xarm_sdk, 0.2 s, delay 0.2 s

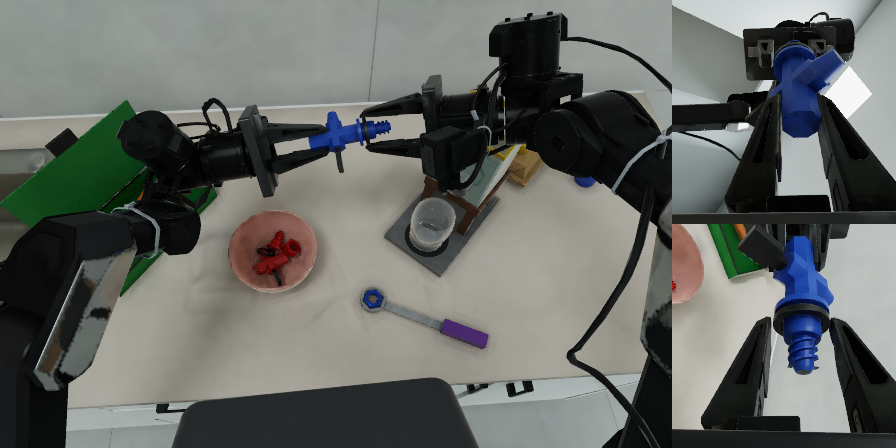R 436 -82 317, 26 91 -33, 53 15 84, 32. L 435 -10 305, 1 -98 17, 52 15 84, 20. Camera 98 -2 722, 47 -4 -88, -9 -100 0
right.set_servo_cartesian([435.7, -81.9, 316.9, 111.3, -26.1, 154.1])
right.set_gripper_position(255)
left.set_servo_cartesian([435.1, -10.4, 304.8, 78.4, 31.1, -5.4])
left.set_gripper_position(160)

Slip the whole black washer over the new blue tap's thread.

right.set_servo_cartesian([435.7, -81.2, 317.1, 111.2, -26.0, 154.2])
right.set_gripper_position(188)
left.set_servo_cartesian([435.2, -10.4, 304.9, 78.4, 31.1, -5.4])
left.set_gripper_position(0)
